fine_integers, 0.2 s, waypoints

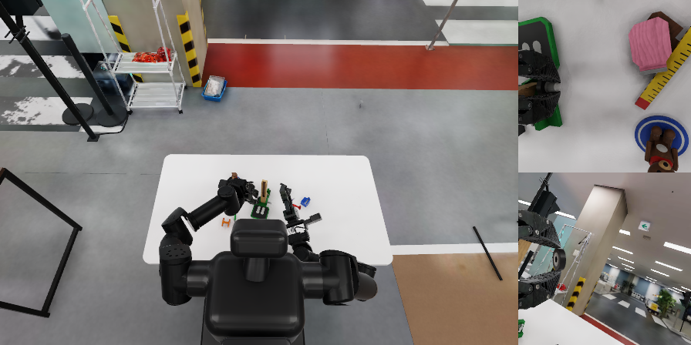R 504 -119 181, 96 25 15, 24 -35 -91, 35. L 519 11 24, 19 -33 -92, 92 -26 28, 14. Camera -189 -4 1384, 54 0 -84, 1 -100 1
50360,-11896,18126,-14188,6884,-13975,3505,51886,1146,2417,22228,16227,-543,1356

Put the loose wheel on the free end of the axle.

50335,-12060,17483,-15228,3274,-14933,0,51932,1197,2422,22296,16268,-555,0
